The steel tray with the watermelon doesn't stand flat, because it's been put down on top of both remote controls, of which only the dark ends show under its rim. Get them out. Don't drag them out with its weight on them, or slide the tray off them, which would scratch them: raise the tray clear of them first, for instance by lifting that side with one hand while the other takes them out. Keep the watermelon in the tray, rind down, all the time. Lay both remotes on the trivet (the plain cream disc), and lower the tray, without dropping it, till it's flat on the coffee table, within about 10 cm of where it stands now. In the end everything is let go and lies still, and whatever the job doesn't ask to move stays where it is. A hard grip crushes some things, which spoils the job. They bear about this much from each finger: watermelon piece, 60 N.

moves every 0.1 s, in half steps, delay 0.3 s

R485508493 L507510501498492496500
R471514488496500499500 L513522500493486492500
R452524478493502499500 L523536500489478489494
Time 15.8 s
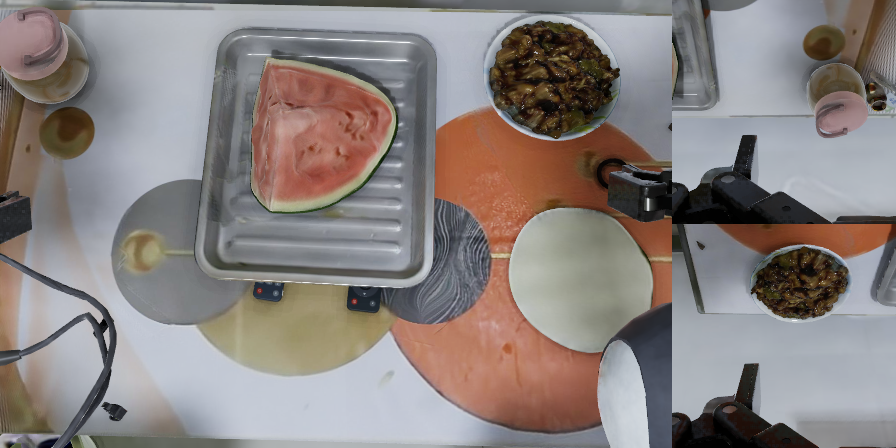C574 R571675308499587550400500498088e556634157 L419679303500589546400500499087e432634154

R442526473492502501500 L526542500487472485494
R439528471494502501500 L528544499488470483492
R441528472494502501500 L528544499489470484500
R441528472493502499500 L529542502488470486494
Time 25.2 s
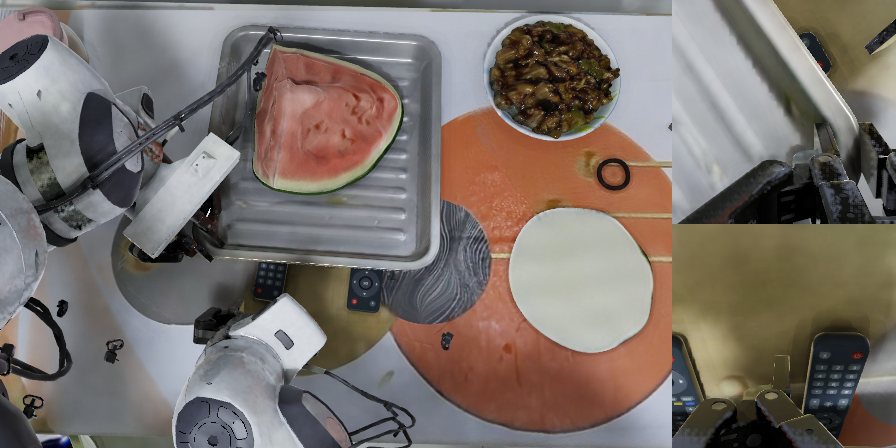C574 R478763295505588547401500510060e509627196 L462752310538589473440502420017e436610242

hold
R499504504
R501510508
R499518517498502499500
R499524524
R495526526497502500500
R497524523
R497514513
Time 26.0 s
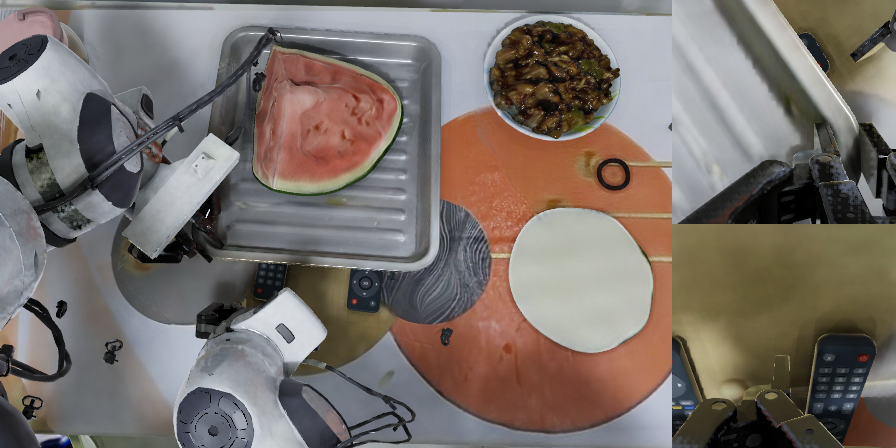C574 R479766298506589546401501511060e506628200 L462752310538588473440502420017e436610242

R497512508500500500495
R497512508500502500495
R497514513
R497512513
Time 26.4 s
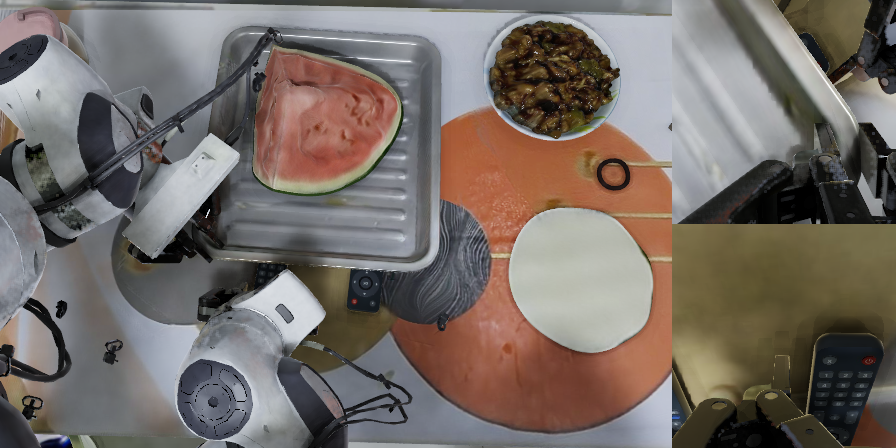C574 R479769302506589545401501512059e502630206 L462752310538588473440502420017e436610242

R498506506
R498506506
R498508506
R498508506
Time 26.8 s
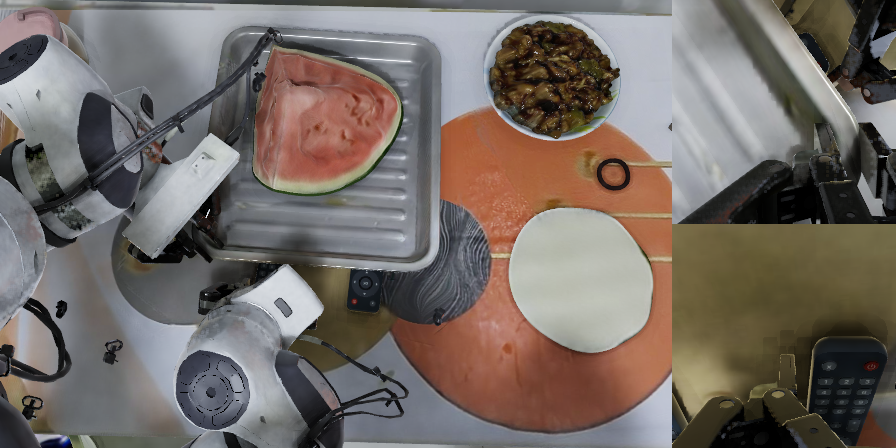C574 R479772304507589545401501513055e500632208 L462752310538588473440502420017e436610242

R499504504499500502460
R497500500499500502460
R498500499499500502460
R497500498500500500460
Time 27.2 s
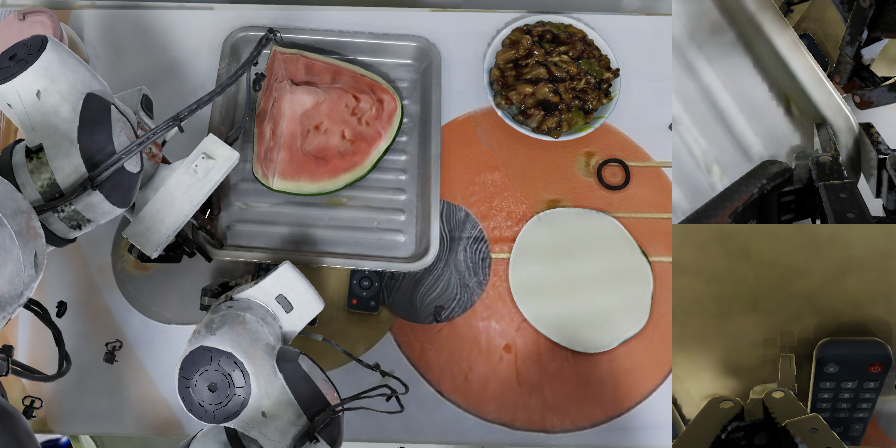C574 R479773305507589545401501513053e499632210 L462752310538588473440502420017e436610242

R497500498500500500462
R497500498500500500462
R500500500500500500462
hold
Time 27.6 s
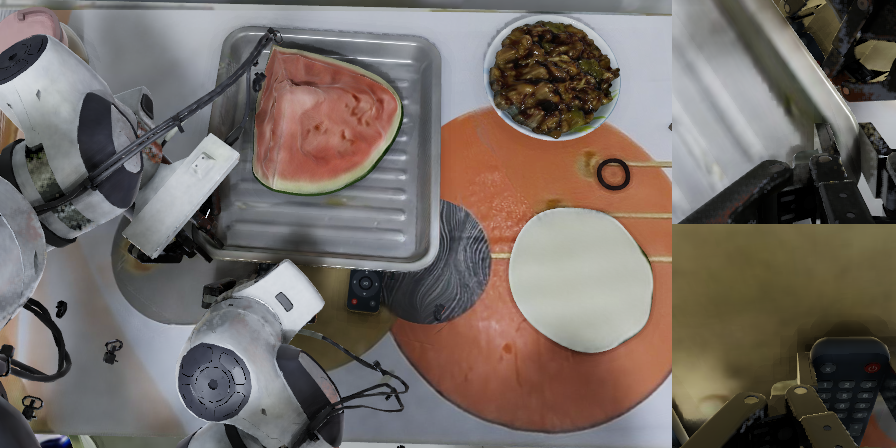C574 R478773305507589544401501513037e499632211 L462752310538588473440502420017e436610242

R503492487
R507484475500502500490
R520472455500506500490
R533468447500510500490
R545472451500516500490
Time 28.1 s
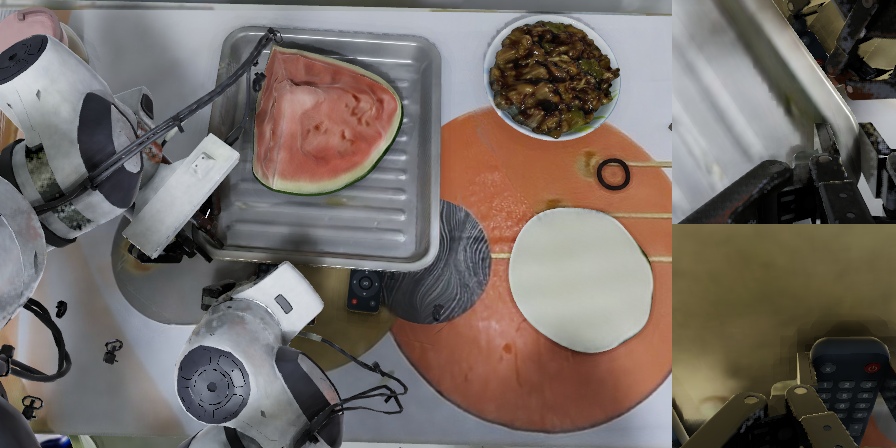C574 R479772304507589544401501514037e500632209 L462752310538588473440502420017e436610242

R550476458502518501490
R559484473502524501490
R566490480500528500490
R569496490500530500490
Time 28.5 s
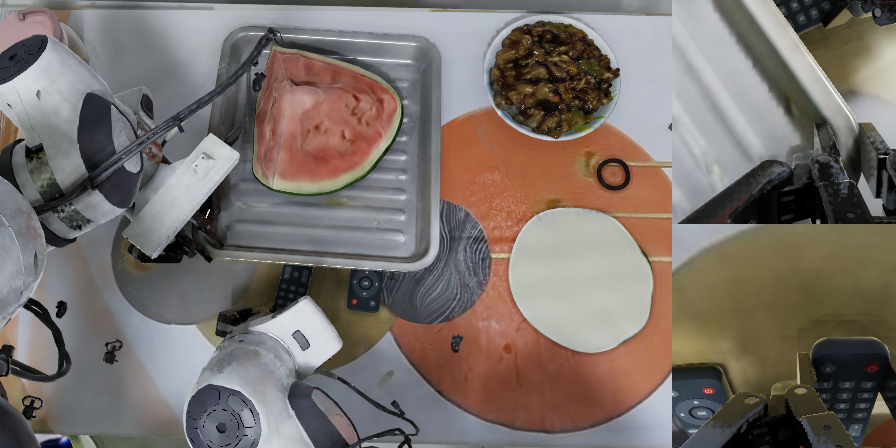C574 R487767293511589543403501524037e508628196 L462752310538588473440502420017e436610242

R566496493500530500490
R567498491501528498490
R566496490501528498490e506514466
R567496491503530500490
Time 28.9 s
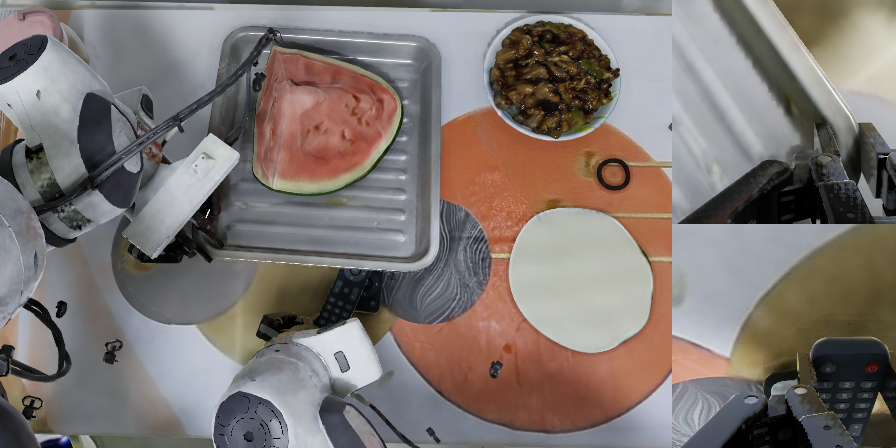C574 R500766290519590540410500543037e511628190 L462752310538588473440502420017e436610242

R567498491502530501490
R567498491502530501490
R566498493500530500490
R566498493500528500490
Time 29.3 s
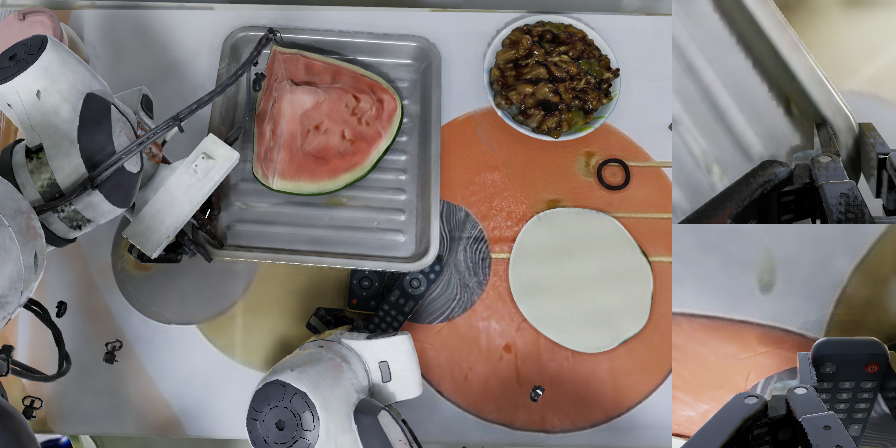C574 R516766288529589534423500564037e512630185 L462752310538588473440502420017e436610242

R565498495500526500490e490516487
R568498500502524501490e484514498
R566498506500522500490
R565500510500518500490
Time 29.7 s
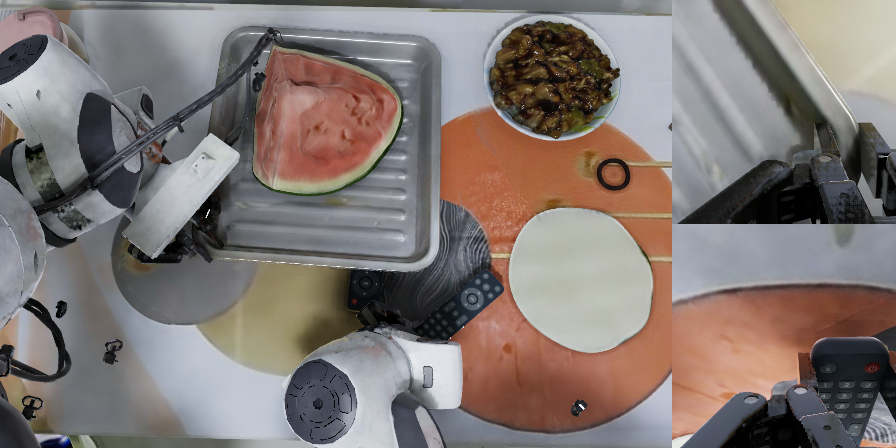C574 R531766286536589527439501579037e511630186 L462752310538588473440502420017e436610242

R566502513499518502490
R565500517500514503490
R564500519500510500490e473500555
R562500521502510501490e472504559
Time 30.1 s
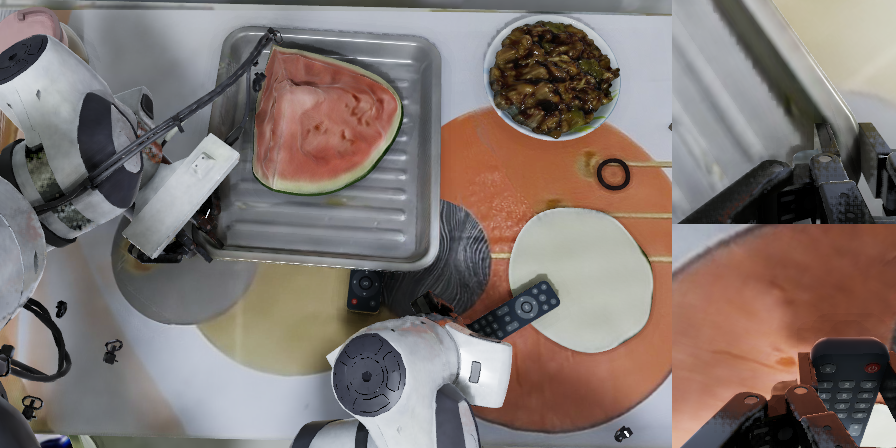C574 R543766287540589522451501587037e508631189 L462752310538588473440502420017e436610242

R560502521502510501490
R538500517
R529506512500504500490
R525508510500504500490e487506540
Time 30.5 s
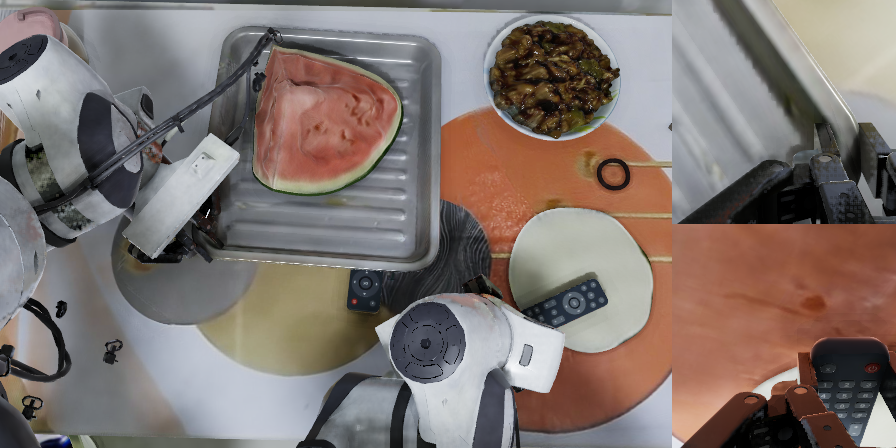C574 R557766290541589518459500591037e504630200 L462752310538588473440502420017e436610242

R533508510e483510545
R523510516
R515512509
R511514506
